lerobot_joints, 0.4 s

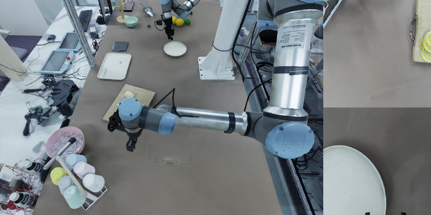R joints 39 -85 100 -53 133 39, 360 -321 59, -17 31 -93, 46 -81 -35, 44. L joints -86 -90 -93 -99 -142 0, 518 742 226, 6 -12 -99, -23 -97 10, 88. Camera 380 1120 1014, 3 -58 -81, -100 -4 0
{"right_j1.pos": 39.4, "right_j2.pos": -84.7, "right_j3.pos": 99.6, "right_j4.pos": -52.8, "right_j5.pos": 133.2, "right_j6.pos": 39.1, "right_grip.pos": 51, "left_j1.pos": -85.6, "left_j2.pos": -90.5, "left_j3.pos": -93.4, "left_j4.pos": -99.1, "left_j5.pos": -142.1, "left_j6.pos": 0.4, "left_grip.pos": 100}

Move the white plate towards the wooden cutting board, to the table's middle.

{"right_j1.pos": 38.3, "right_j2.pos": -82.0, "right_j3.pos": 95.6, "right_j4.pos": -51.0, "right_j5.pos": 132.2, "right_j6.pos": 40.0, "right_grip.pos": 51, "left_j1.pos": -85.6, "left_j2.pos": -90.5, "left_j3.pos": -93.4, "left_j4.pos": -99.1, "left_j5.pos": -142.1, "left_j6.pos": 0.4, "left_grip.pos": 100}
